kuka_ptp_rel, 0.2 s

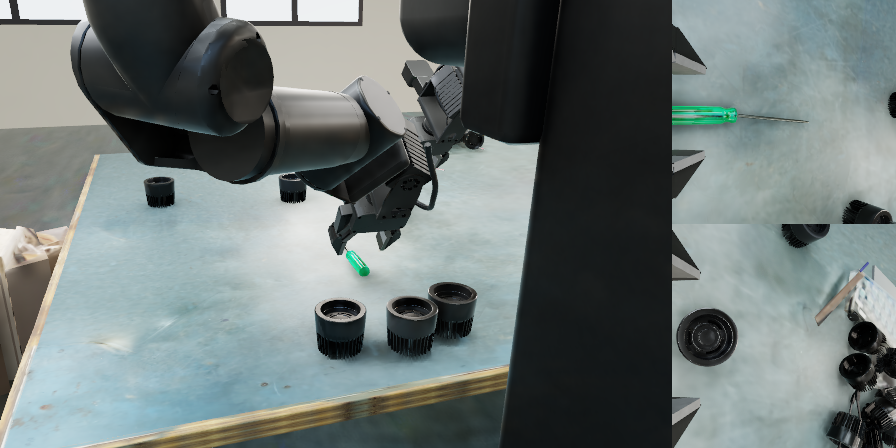R joints -26 -23 39 -73 -53 37 -26, 560 -174 95, 64 7 -77, 10 -99 0, 86. L joints 4 10 -47 -92 43 26 55, 332 1 50, 61 0 -79, 0 -100 0, 60. Camera -419 270 371, 90 -28 -34, -29 -96 1

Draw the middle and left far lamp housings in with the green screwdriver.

R: GRIP(87.7)
L: PTP_REL {A1 -2.36, A2 0.97, A3 -3.44, A4 3.37, A5 2.56, A6 -4.05, A7 0.26}
L: GRIP(47.3)
